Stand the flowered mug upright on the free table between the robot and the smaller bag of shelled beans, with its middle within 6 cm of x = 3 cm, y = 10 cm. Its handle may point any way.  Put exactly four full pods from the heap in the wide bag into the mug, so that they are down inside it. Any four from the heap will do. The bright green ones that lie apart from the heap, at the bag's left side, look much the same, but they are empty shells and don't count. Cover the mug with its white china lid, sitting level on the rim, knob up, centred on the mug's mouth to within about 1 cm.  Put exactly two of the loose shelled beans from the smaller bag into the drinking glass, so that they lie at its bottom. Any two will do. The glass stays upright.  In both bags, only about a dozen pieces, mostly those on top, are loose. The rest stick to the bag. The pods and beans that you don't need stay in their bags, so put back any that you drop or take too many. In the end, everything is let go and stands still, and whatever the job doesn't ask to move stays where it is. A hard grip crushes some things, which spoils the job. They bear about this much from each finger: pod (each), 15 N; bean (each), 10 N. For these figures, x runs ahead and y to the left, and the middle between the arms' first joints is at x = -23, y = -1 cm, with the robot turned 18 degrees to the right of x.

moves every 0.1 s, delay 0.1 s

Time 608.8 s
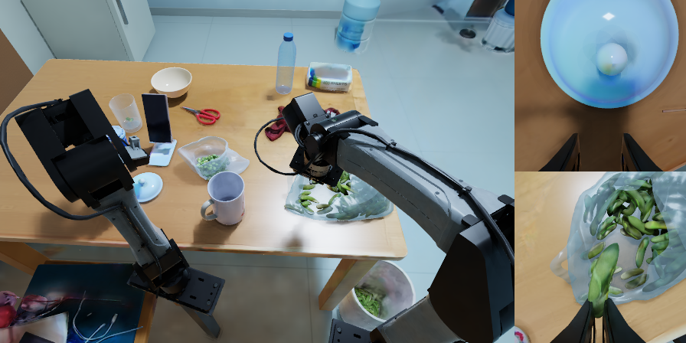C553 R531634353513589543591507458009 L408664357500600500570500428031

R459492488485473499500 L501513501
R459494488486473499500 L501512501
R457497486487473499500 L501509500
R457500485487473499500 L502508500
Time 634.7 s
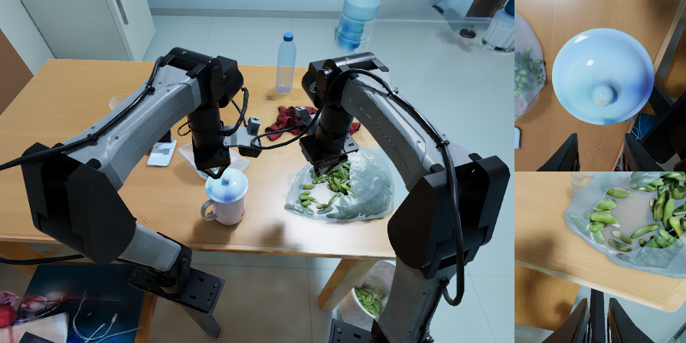C553 R534631347501600499594500534015 L475626346502600503519503402033

L486493495503503500500
L488494497503503500500
L489494497503502500500
L490494497503502500500
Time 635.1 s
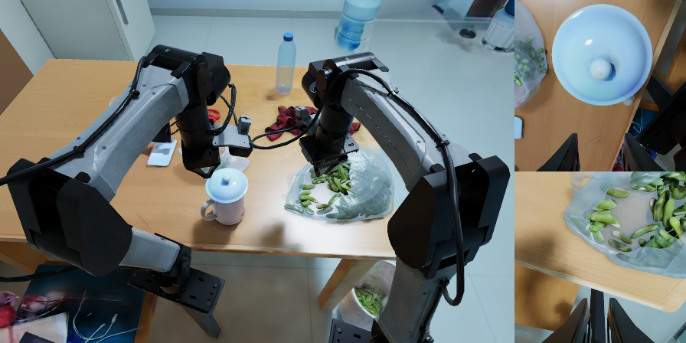C553 R534631347501600499594500534015 L472625345502600504518504402033

L490494498503502500500
L492495498503502500500
L495496499503502500500
L497497499503502500500
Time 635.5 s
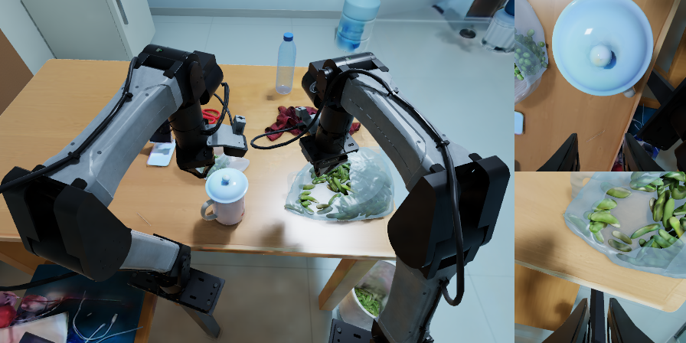C553 R534631347501600499594500534015 L469624344502600505518505402033

L498498500
L498498500
L498498500
L498498500
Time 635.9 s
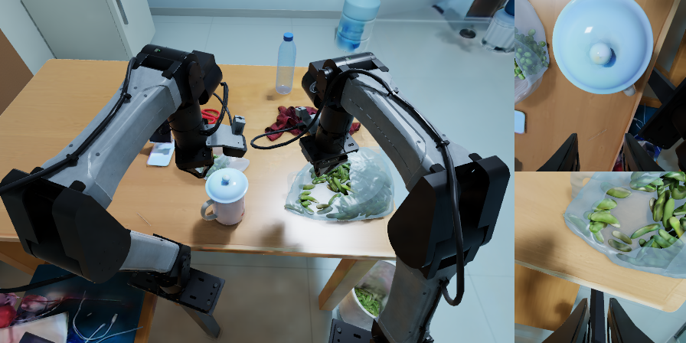C553 R534631347501600499594500534015 L469623344502600506517506402033

hold
hold
hold
hold
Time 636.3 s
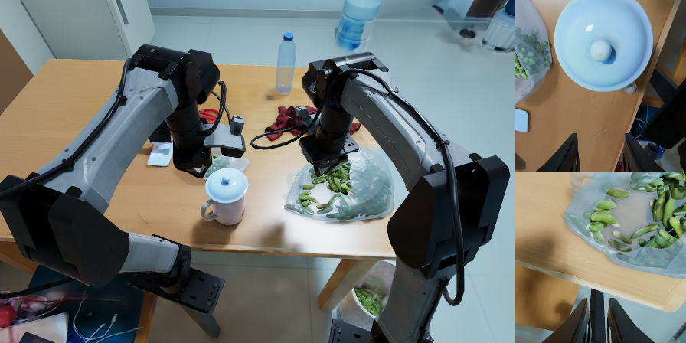C553 R534631347501600499594500534015 L469623344502600507516507402033

hold
hold
hold
hold
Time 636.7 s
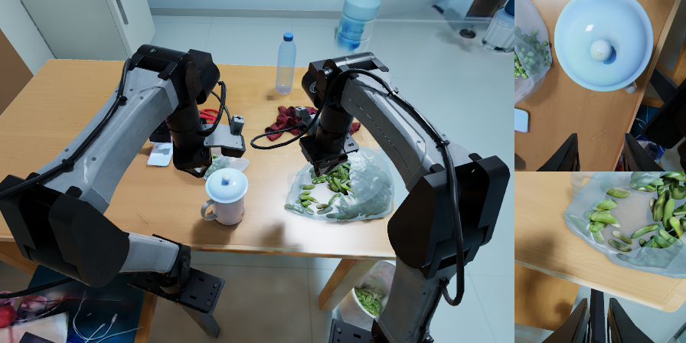C553 R534631347501600499594500534015 L469623344502600507516507402033

hold
hold
hold
hold
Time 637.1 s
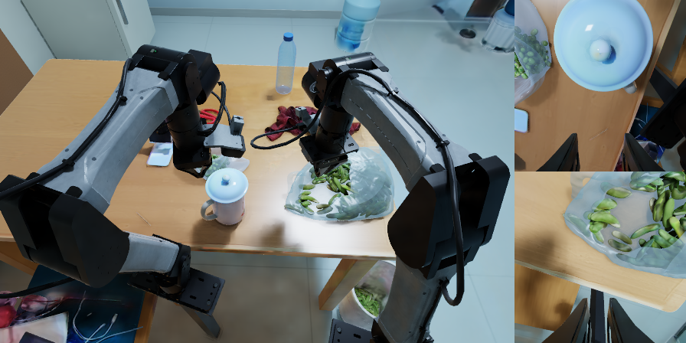C553 R534631347501600499594500534015 L469623344502600507516507402033

hold
hold
hold
hold
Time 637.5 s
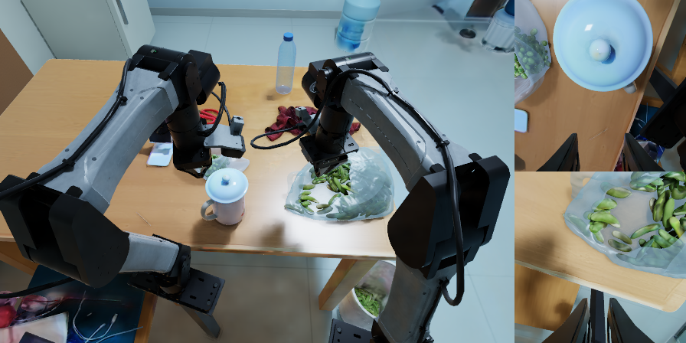C553 R534631347501600499594500534015 L469623344502600507516507402033

done
